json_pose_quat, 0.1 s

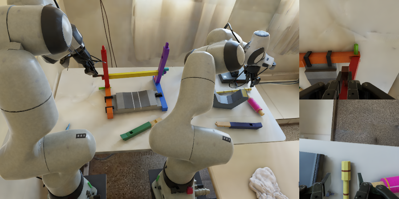R 545 -786 67, 0 -26 -97, -100 -8 2, 52. L 563 128 159, 5 -38 -92, 100 6 3, 14. Camera -317 -1 922, 66 -13 -74, -12 -99 7
{"right": {"position": [0.545, -0.786, 0.067], "rotation": [0.097, 0.728, -0.672, 0.088], "gripper": 0.052}, "left": {"position": [0.563, 0.128, 0.159], "rotation": [0.150, 0.676, 0.711, -0.123], "gripper": 0.014}}

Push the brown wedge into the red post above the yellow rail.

{"left": {"position": [0.565, 0.126, 0.155], "rotation": [0.149, 0.674, 0.713, -0.124], "gripper": 0.000}}
